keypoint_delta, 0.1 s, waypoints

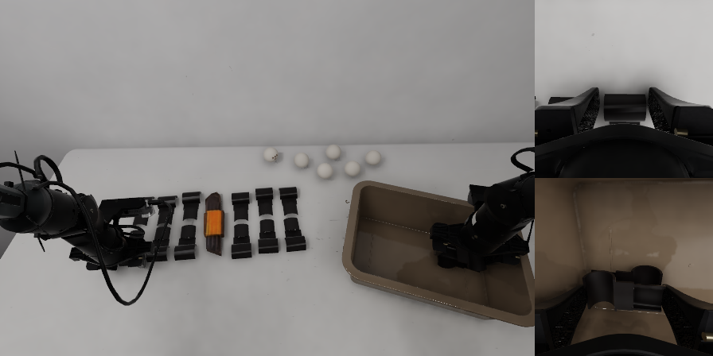R 371 545 277, 16 98 13, -95 11 30, 80. L -296 573 277, -1 99 15, -100 0 -8, 50. Camera 586, -1 75 66, 100 2 0

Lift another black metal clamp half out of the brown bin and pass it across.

R481450490488502504508498496 L519460491506500499498500497
